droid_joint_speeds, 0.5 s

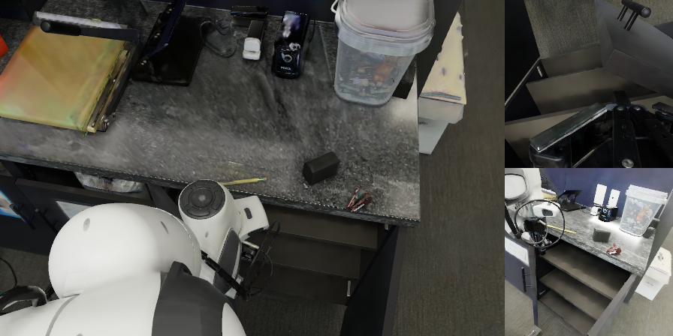R joints 32 42 -15 -119 17 170 15, 588 144 209, 17 -4 -98, 20 98 -1, 0. Camera 228 6 1110, 54 14 -83, 24 -97 0

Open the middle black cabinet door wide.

[0.09, -0.04, 0.04, -0.12, 0.00, 0.09, 0.00, 1.00]
